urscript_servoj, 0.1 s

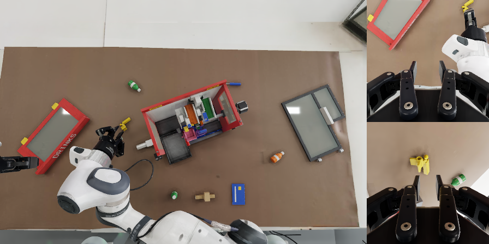R joints 58 60 4 -46 -47 114 -39, 532 266 75, 63 -12 -77, 71 48 50, 27. L joints -45 -31 32 -116 16 90 -18, 421 420 344, 0 0 -100, 6 -100 0, 41. Camera 451 20 890, 14 -2 -99, 0 -100 2
servoj([1.0146, 1.0524, 0.0736, -0.8019, -0.8269, 1.9873, -0.6722]) # right
rq_move(177) # right
servoj([-0.7931, -0.5422, 0.5590, -2.0278, 0.2808, 1.5694, -0.3071]) # left
rq_move(136) # left

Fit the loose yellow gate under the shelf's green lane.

servoj([1.0124, 1.0711, 0.0706, -0.7802, -0.8239, 1.9926, -0.6922]) # right
rq_move(178) # right
servoj([-0.7931, -0.5392, 0.5583, -2.0260, 0.2809, 1.5696, -0.3075]) # left
rq_move(137) # left
